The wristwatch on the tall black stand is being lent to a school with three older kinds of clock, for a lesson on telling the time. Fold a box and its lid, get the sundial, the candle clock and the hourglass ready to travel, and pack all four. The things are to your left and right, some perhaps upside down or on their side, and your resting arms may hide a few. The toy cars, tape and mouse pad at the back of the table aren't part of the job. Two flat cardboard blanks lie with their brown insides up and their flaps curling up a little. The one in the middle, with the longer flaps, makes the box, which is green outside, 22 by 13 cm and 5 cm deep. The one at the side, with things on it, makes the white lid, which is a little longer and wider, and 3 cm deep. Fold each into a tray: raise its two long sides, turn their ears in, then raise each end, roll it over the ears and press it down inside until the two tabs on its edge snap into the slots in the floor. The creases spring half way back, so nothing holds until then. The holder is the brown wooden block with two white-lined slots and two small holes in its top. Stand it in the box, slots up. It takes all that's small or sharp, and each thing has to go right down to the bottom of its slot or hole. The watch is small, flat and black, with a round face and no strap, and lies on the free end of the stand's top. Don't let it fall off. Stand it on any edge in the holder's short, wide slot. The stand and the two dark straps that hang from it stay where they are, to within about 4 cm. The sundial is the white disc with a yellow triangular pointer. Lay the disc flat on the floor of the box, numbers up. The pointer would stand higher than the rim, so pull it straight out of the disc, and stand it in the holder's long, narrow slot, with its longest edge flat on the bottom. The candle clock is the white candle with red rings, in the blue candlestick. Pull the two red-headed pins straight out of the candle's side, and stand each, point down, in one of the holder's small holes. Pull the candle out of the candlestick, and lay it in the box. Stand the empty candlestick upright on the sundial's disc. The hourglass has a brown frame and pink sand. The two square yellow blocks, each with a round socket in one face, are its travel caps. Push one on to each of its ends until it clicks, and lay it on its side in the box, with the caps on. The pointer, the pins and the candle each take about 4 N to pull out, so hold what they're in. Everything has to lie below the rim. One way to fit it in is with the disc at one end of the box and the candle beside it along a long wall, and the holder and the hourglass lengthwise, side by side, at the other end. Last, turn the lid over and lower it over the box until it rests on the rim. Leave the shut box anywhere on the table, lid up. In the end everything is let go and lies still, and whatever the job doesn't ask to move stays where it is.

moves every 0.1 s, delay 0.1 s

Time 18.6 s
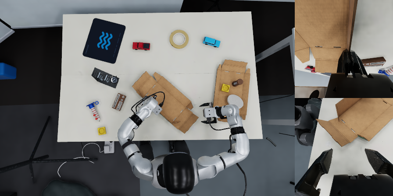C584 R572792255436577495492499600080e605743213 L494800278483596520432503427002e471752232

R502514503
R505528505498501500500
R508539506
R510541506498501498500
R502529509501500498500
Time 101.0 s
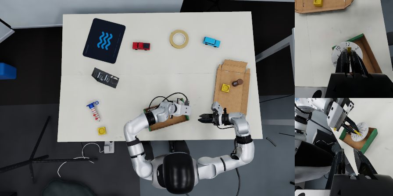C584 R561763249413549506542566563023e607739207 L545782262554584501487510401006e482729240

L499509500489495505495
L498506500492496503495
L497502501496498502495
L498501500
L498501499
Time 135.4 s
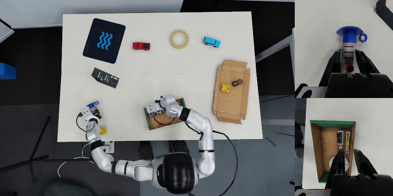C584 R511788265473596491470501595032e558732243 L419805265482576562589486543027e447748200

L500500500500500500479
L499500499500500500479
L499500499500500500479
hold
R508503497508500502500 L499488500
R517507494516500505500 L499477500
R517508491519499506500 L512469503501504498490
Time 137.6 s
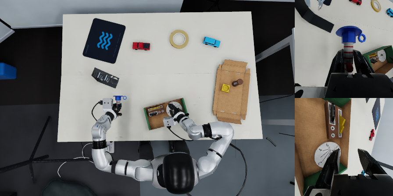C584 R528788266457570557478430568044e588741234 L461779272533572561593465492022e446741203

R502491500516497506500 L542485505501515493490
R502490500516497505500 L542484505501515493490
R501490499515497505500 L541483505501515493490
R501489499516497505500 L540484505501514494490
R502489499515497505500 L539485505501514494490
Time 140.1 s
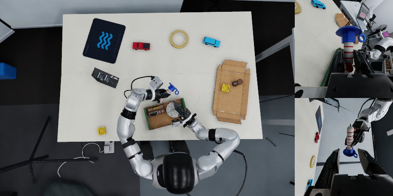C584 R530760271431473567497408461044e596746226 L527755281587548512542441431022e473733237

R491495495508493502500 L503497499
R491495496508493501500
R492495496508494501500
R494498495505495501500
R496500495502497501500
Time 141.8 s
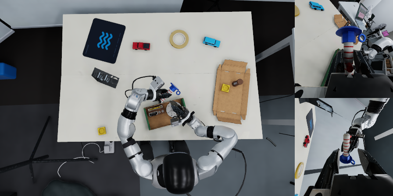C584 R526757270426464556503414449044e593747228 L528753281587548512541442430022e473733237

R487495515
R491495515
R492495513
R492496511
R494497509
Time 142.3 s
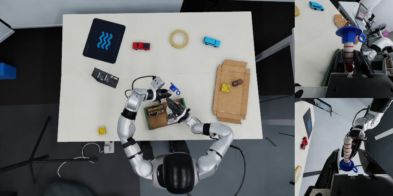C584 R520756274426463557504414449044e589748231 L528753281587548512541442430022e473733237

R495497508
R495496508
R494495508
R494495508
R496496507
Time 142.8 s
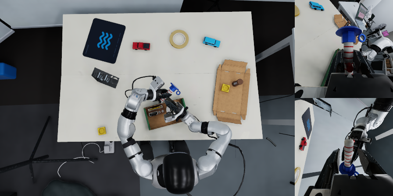C584 R517755276426463557503414449044e587748233 L528753281587548512541442430022e473733237

R499497505
R500498504
R500498503
R500498503
R500498503
R500498503
R500499502
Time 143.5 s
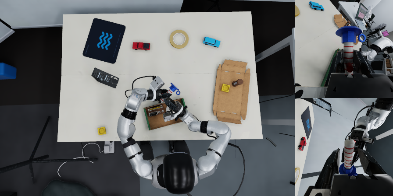C584 R517754277427464557503414449044e587748233 L528753281587548512541442430022e473733237

hold
hold
hold
hold
R500499500500500501460
R500500500499500501460
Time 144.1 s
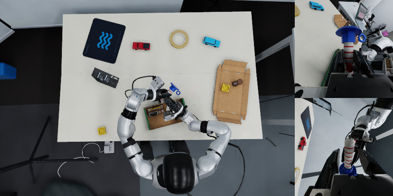C584 R517754278427464558503414449037e587747233 L528753281587548512541442430022e473733237

R500500500500500501471
R500501500500500500479
R500500499500500500479
R501501500499500500479
R501501500
R501500500
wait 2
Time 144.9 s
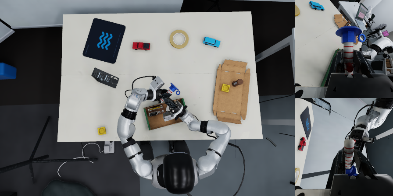C584 R516754278427463557504414450022e586748233 L528753281587548512541442430022e473733237

hold
hold
L500500501500500500514
L500500501500500500514
L499500501500500500511
L499503501
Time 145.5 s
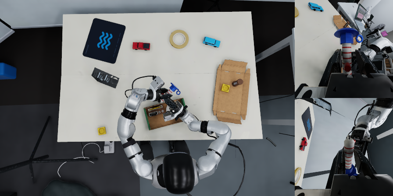C584 R517754278427464558504413451022e587747233 L528753281588547511540442429034e473733237

L499502500
hold
hold
L488494499
L476487497
R511499501508500496490 L474486496504503500500
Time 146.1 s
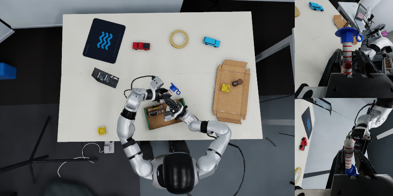C584 R517754278427464558504413451022e587747233 L526752280588547512540442429034e472732237

R524498502514499493490 L480490495508505500500
R533499503518498490490 L494495496514509500500
R533500502518498489490 L504498496517511499500
R532501502518498489490 L508502497519511499500
R532501503518498490490 L508501497519510499500
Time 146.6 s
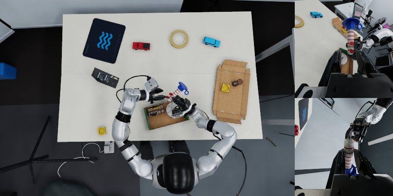C584 R528753279422461549494426433022e592743230 L520749279589545510533454417034e467731234

R522501503512499493490 L506498498514507499500
R520501503510499494490 L505497499512506499500
R519500503509500494490 L504498500511505499500
R521501505509500494490 L504499499511506499500
R517501504507501495490 L503499499509504499500
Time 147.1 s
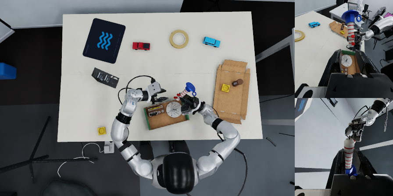C584 R538752279417461539490441420022e595741229 L523749278590542509523471407034e466734233

R511501504504501497490 L504499499512506499500
R506501503 L506499499515508499500
R504501503 L504498500512506499500
R503501502 L506499498512507499500
R503501502 L507500497514508499500
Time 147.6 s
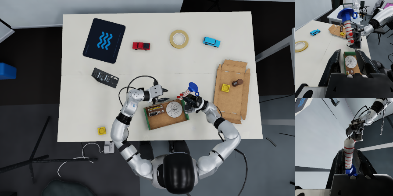C584 R540752279415461537488446416022e595741228 L525749278591540508514487402034e465736233

R503501502 L506500498512507499500
R503501502 L506499498513508499500
R502501502 L507499498514508499500
R502500501 L505500498512506499500
R501500501 L502500499506503499500
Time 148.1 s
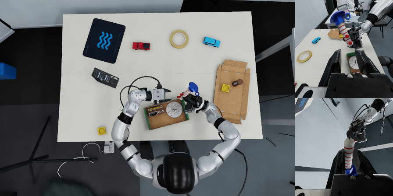C584 R541753279415462537488446417022e595741228 L528749277592538505503506400034e465738233

L501499499502502499500
hold
hold
hold
hold
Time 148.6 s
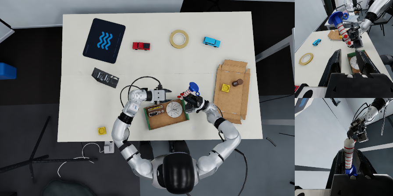C584 R541752280415462538487446417022e595741228 L529749277592538504500510400034e466739233

hold
hold
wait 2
L509504498500499501500
L516507496
L518508495499499502500
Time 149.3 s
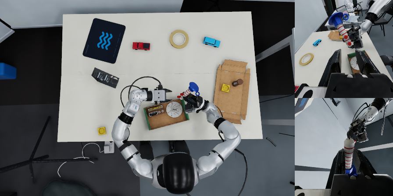C584 R541753280415462537487446417022e595741228 L530750277593538505501510401034e466739233

L516508496
L513507498
L512505498
L508504499
L507504499
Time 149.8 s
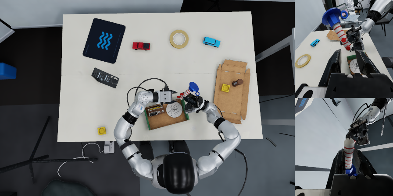C584 R541753280415462538487446417022e595741228 L536752276592539505501509400034e468740234

L507504499
L508504500
L508505500
L505504500
L502502501
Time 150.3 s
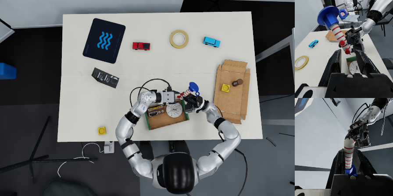C584 R541753280415462538487446417022e595741228 L540754275592538504501509400034e470741235

hold
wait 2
L500501501499499501495
L500500500499499501495
L500500500500500500491
L500499500500500500491
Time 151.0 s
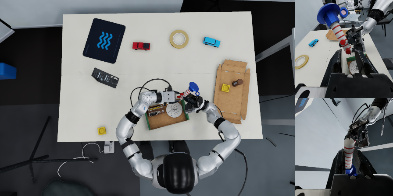C584 R541753280415462538487446417022e595741228 L540754276592539505502508400029e470741235

L501499499500501500491
L500500499500500500491
L500500500500500500491
L500500500500500500493
L500500500500500500494
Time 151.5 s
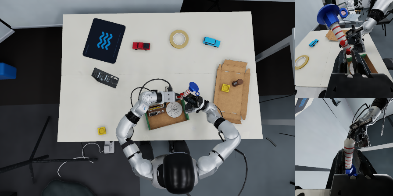C584 R541753280415462538487446417022e595741228 L540754276592539505502509400013e470741235

L500500500500500500495
L500500500500500500495
L500500500500500500495
L495496499500500500506
L490493499
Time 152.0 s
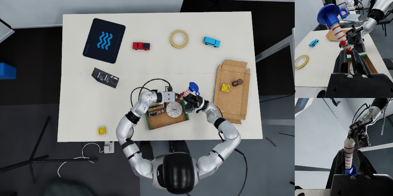C584 R541753280415462537487446417022e595741228 L540754276592539505502509400011e470741235

L487490498
L487489499
L487488499
L488488499
L489487498
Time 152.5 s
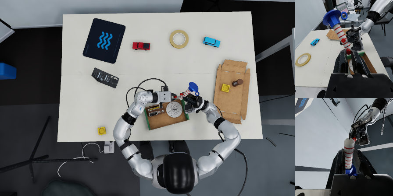C584 R541753280415462537488446417022e595741228 L534751275591540505502508400011e467739234

L489487498
L493491499
L497495499
L500497500
L500497500
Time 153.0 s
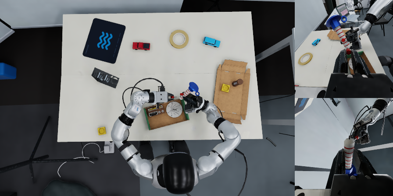C584 R541752280415462537487446417022e595741228 L531748275592540505502508400011e465737233

L500497500
L500497500
L500498500
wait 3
L496513496500502507490
L492527492500503515490
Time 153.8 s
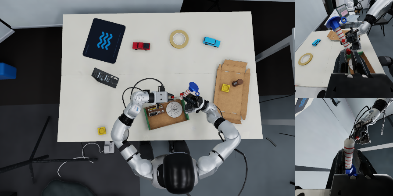C584 R541752280415462537487446417022e595741228 L531747274592540505501509400011e465737233

L489539488500505521490
L489543486500505522490
L488543486500505522490
L488542486500505522490
L488542487500505523490
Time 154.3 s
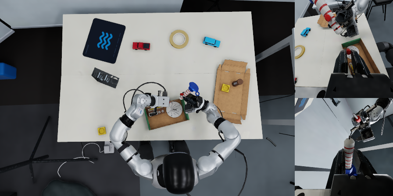C584 R541752280415462537487446417022e595741228 L526762269578563499492508401011e464736232

L487542487500505523490
L486542487500505523490
L487543487500505522490
L492529492500503515490
L492526493501503513490
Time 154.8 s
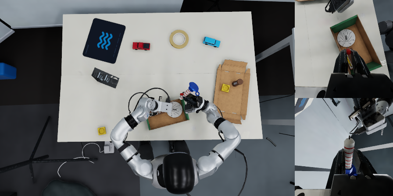C584 R541752280415462537487446417022e595741228 L521779263554584494482505402011e465736233

L492524493501503513490
L492526492500503514490
L494518496500502510490
L495515497501502508490
L495514497501502508490
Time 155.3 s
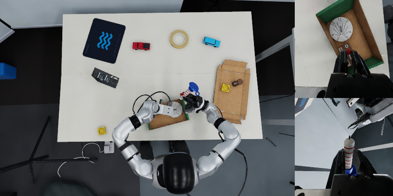C584 R541752280415462537487446417022e595741228 L519787260540592493478501402011e467737234

L496514497501502508490
L496512498501501507490
L495511498501501506490e503507501
L496511498500501506490e503507501
L497511498500501505490
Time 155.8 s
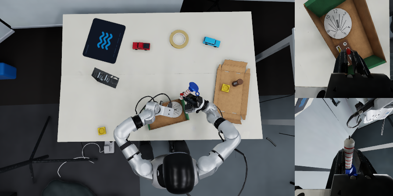C584 R541752280415462537487446417022e595741228 L517792259531595493476500403011e469737235

L497509499501501505490
L496508499500501504490
L497506499500501503490
L498504499
L499503500
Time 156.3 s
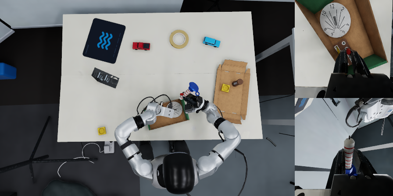C584 R541752280415462537487446417022e595741228 L516794258527596492475499403011e469739235

L499503500
L499503500
L499503500
L499502500
hold
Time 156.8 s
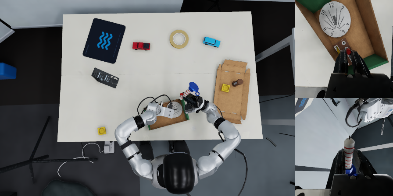C584 R541752280415462537487446417022e595741228 L516794258526596493475500403011e470739235

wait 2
L498502501
L496503503500499500490
L497503503
L498502502
L498503501
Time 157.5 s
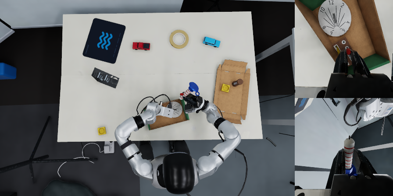C584 R541752280415462537487446417022e595741228 L515795259526596492475499403011e470739235

L499504501
L499505501
L500506502
L501507501
L501508501
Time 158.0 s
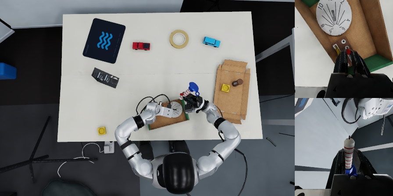C584 R541752280415462537487446417022e595741228 L515798259526596492476499403011e469741235

L500507500
L500504500
hold
hold
hold
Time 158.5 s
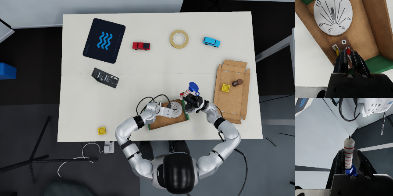C584 R541752280415462537487446417022e595741228 L515800259526596492476499403011e470742235

L500500501500500500522
L500500501500500500522
L500500500500500500517
hold
hold
hold
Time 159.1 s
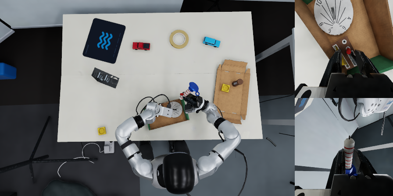C584 R541752280415462537487446417022e595741228 L515800259526596493476499403032e470741235

hold
R501501499499499501490 L497489501
R501502498 L494479502
R501501498 L495466503499498497500
L498461504498496494500
L500469503498497494500
L506473505497494490500
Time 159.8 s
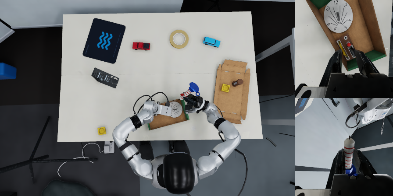C584 R541753279415462537488446417022e595741228 L513789261528596493478500402032e467736234

L511473508496490486500
L514469512495487483500
L513468513495486482500
L513468513495486481500
L514468512495486481500
